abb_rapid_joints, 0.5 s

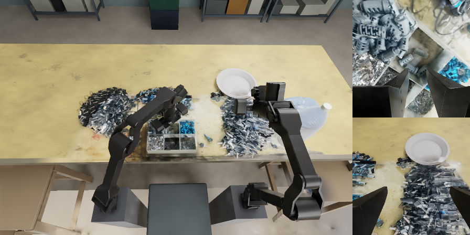R joints 1 70 73 -45 0 0, 349 -304 270, 73 1 -68, 1 -100 0, 86. L joints -37 126 113 -73 0 -75, 353 41 89, 5 -4 -100, 61 -79 6, 23. Camera -121 38 908, 53 -3 -85, -2 -100 2
T_ROB_R: MoveAbsJ [0.8,70.3,73.0,-45.5,0.2,0.5], vmax, fine, tool0;
T_ROB_R: g_MoveTo 85.9;
T_ROB_L: MoveAbsJ [-37.3,126.4,113.2,-73.2,-0.1,-74.7], vmax, fine, tool0;
T_ROB_L: g_MoveTo 23.3;

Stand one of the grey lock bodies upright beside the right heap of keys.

T_ROB_L: MoveAbsJ [-37.1,136.0,122.8,-76.4,0.9,-127.2], vmax, fine, tool0;
T_ROB_L: g_MoveTo 24.2;
